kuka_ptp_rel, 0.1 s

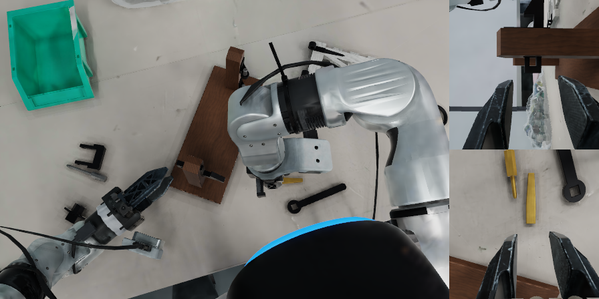R joints -101 -28 96 1 -64 -81 17, 199 -71 47, -9 -20 -98, -96 27 4, 26. L joints -52 77 -95 3 42 -22 60, 240 99 91, 40 -92 -1, -1 1 -100, 34. Camera 91 48 675, 27 -8 -96, -30 -95 0

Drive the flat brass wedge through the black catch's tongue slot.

R: PTP_REL {A1 1.62, A2 0.47, A3 0.28, A4 0.60, A5 -2.03, A6 0.49, A7 -0.58}
R: GRIP(26.5)
L: PTP_REL {A1 -0.26, A2 -0.89, A3 0.29, A4 -0.27, A5 -0.58, A6 0.49, A7 -1.17}
L: GRIP(33.3)
